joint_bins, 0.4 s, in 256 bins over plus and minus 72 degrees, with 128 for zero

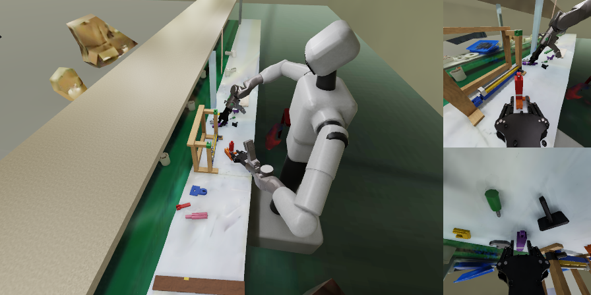R joints 52 66 -75 -90 -116 -42 -10, 477 -303 19, 42 26 -87, -52 85 0, 35. L joints -35 56 94 -115 -41 -13 21, 342 15 74, 61 -75 -27, -78 -63 0, 31. Camera 303 798 906, 10 -70 -71, -99 -15 0

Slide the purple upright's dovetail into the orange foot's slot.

128 128 128 128 129 128 129 0 128 128 128 128 128 128 128 114
